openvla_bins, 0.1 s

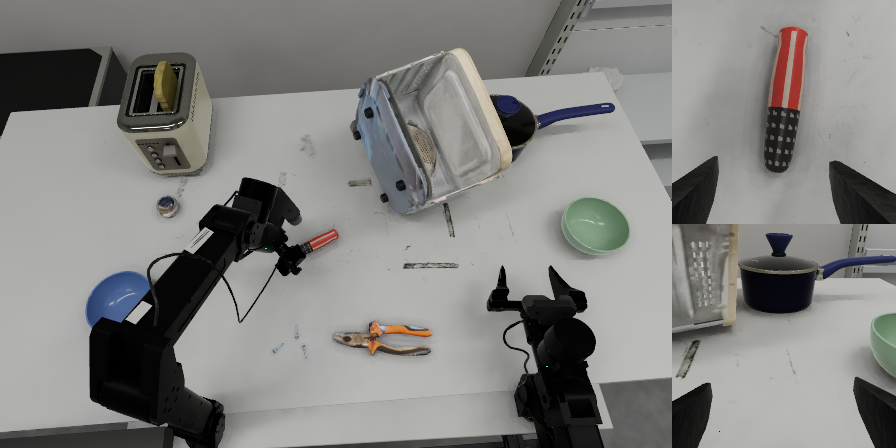R 376 94 825, 6 -79 61, 100 1 -8, 88. L -98 41 869, 35 15 92, 60 72 -35, 63. Camera 857, -2 -47 -88

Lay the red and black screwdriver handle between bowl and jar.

128 128 128 128 128 128 255 130 128 129 125 128 132 182
